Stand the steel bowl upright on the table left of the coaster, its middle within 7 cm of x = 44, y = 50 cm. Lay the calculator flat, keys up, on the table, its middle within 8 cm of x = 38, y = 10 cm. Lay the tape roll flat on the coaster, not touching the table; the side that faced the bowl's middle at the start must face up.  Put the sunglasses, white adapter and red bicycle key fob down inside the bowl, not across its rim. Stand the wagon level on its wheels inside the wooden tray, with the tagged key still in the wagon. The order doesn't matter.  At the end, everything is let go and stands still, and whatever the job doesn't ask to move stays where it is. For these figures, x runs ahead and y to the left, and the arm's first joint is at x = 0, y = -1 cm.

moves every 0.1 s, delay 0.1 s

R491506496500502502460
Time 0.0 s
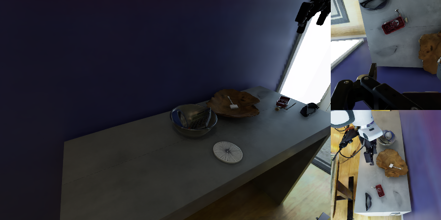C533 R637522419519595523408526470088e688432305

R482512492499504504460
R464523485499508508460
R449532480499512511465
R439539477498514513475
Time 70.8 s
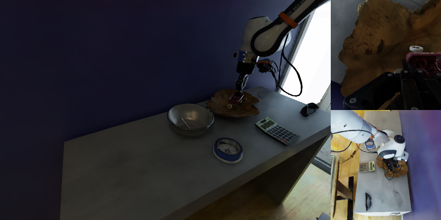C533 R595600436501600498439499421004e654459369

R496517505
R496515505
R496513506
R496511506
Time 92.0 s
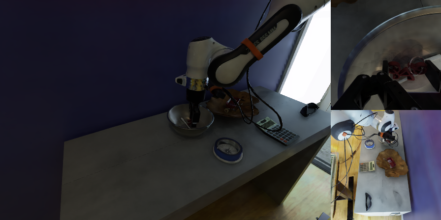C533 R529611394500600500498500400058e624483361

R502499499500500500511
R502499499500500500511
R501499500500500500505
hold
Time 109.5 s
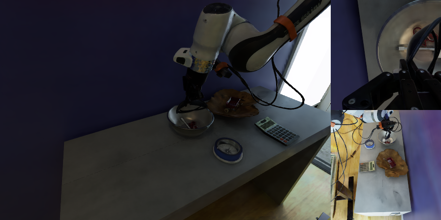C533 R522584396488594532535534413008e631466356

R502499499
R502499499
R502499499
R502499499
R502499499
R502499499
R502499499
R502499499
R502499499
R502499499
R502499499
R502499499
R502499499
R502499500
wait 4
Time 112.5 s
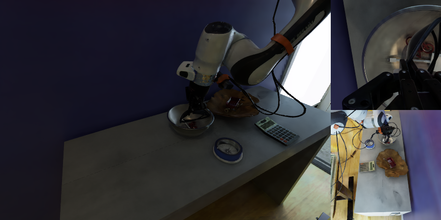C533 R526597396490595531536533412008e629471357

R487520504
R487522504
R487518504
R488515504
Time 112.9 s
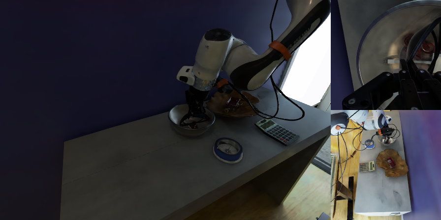C533 R526600396489595531535533412008e628473358

R488511504
R488508504
R488507504
R488507504
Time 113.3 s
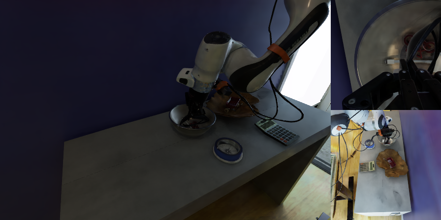C533 R526602396489595531535533412008e627474358

R489507503
R492506502
R495503501
R498500501
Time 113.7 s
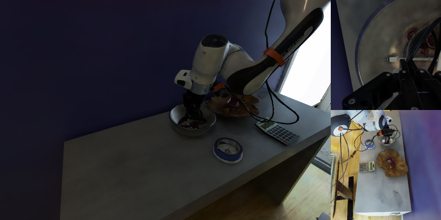C533 R523604396488594531535534413008e625477358

R500498501
R501498500
R501498499
R502499499
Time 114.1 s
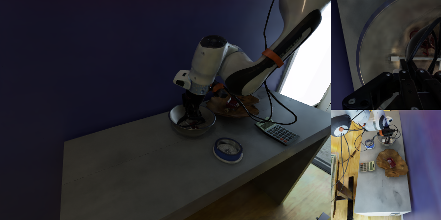C533 R522604397488594532535534413008e625477358

R502499499
R502499499
R502499499
R502499499
R502499499
R502499499
R502499499
R502499499
R502499499
R502499499
R502499499
R502498499500500500528
R502498499500500500528
R502498499500500500526
R501498499500500500517
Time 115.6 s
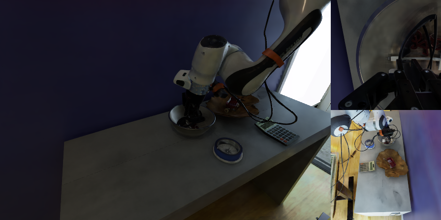C533 R522604397488594532535534413024e625477358

R501499499500500500507
hold
hold
hold
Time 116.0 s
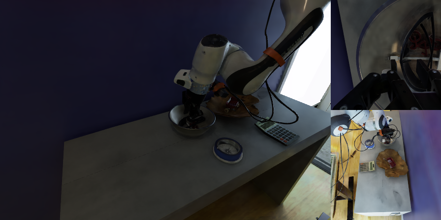C533 R523603396488594532535534413035e625476358

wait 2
R500493498
R501485496
R502474495
R503467494
R507457490
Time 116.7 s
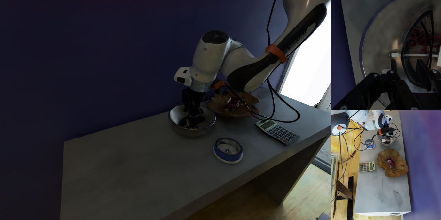C533 R522599396487594532535535413035e627474357

R511450486498500498500
R524464462494499496500
R535480440492497494500
R541497431491496493500
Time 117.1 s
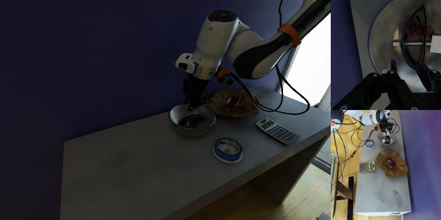C533 R523587390485594531535534413035e631466355

R542505431491496493500
R535506446492497494500
R528503459494498496500
R517500477496499498500
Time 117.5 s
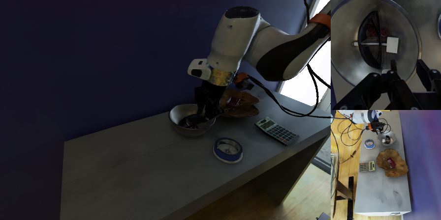C533 R533589371490597523541525412035e635458351

R510498488497500500500
R504497495
R501497498
R499498498
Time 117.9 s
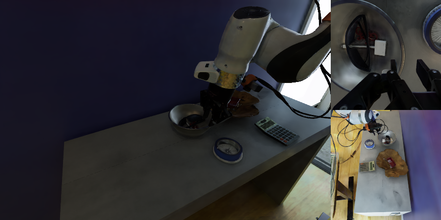C533 R537589367491597522542524412035e637456349

R498498498
R498498498
R498498499
hold
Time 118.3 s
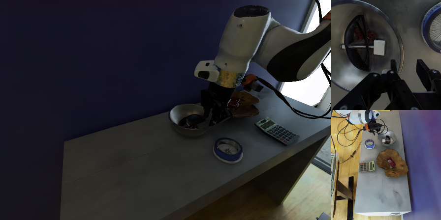C533 R537589367491597521540523411035e637456349

hold
hold
hold
hold
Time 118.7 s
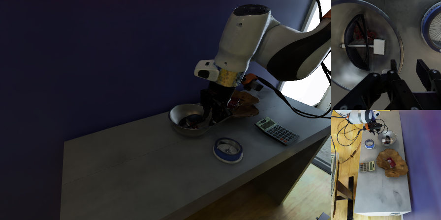C533 R537588367491597520541522411035e637456349

hold
hold
R498510502
R497519504
R496526506
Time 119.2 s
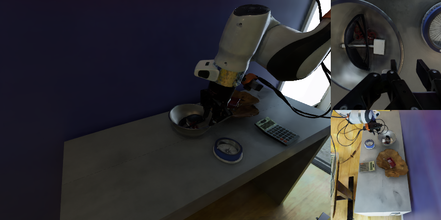C533 R537588367491598520541522412035e637456350

R495530507
R492530507
R490527507
R489524506
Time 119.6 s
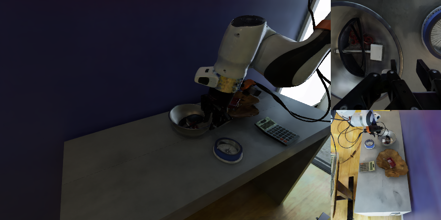C533 R538595368491598518541520411035e635459351

R488522506
R489522506
R489522507
R490518506
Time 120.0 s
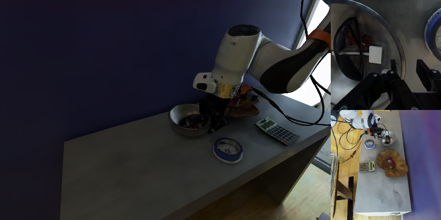C533 R538599369491598518542520412035e633462353

R490514505
R491510504
R491508504
R492507503
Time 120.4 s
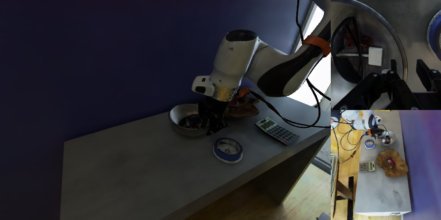C533 R537602369491598518542520412035e632464353

R493507503
R494507502
R495505502
R497503502
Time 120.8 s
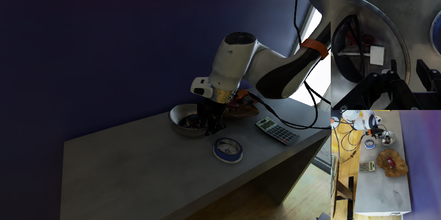C533 R536603369491598520541522412035e631465353

R499500502
hold
hold
R501498499
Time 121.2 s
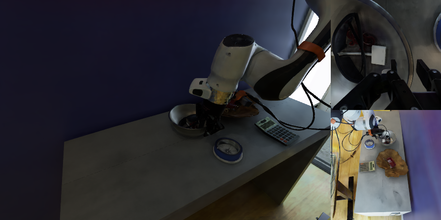C533 R535604370491597520541522412035e630466353

R501499499
R501499499
R501499499
R502499499
R502499499
R502499499
R502499499
R502499499
R502499499
R502499499
R502499499
R502499499
R502499499500500500465
R501499499500500500465
R501498500500500500468
R501498500500500500478
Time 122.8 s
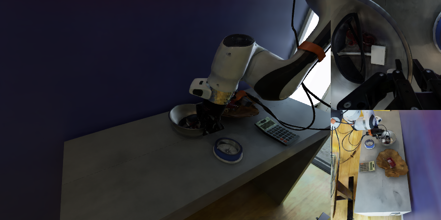C533 R535604370491597520541522412017e630466353

R501499500500500500489
hold
hold
hold
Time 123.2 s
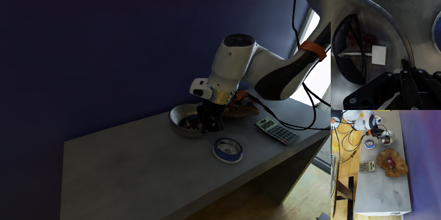C533 R535603370491597520541522412005e630465353

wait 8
R500494498
R501490496
R502482496
R504477496
R502470491
R501464485500500498496
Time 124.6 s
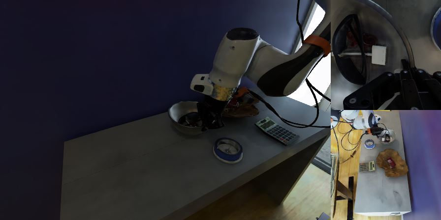C533 R534599369489597520541523412005e632463352

R497473469500498497496
R494483456500496497496
R491494445500494497496
R488501439499495497496
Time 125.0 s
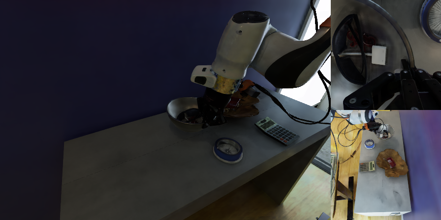C533 R532591358487597520544524413005e634458348

R487504439500495497496
R485504442500496497496
R484505444500496497496
R481505446500496498496
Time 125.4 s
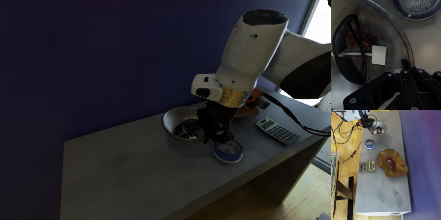C533 R530590341487597519549523416005e631458343

R481513459
R483521472
R486527488
R488530499
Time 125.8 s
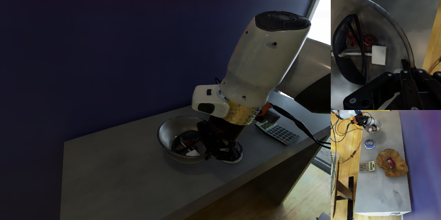C533 R528592327487598518552522418005e628459339

R489528504
R488525504
R487521502
R486519500
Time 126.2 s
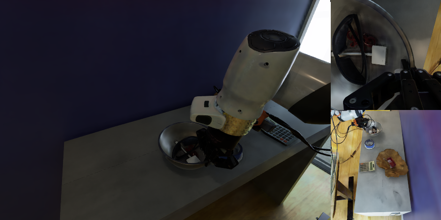C533 R528598327489598518552521417005e625463339

R487517500
R487515500
R487512500
R487510500
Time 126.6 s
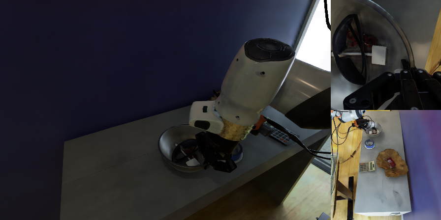C533 R528601327489598518552521417005e624465339

R488508500
R488508500
R489508500
R490508500
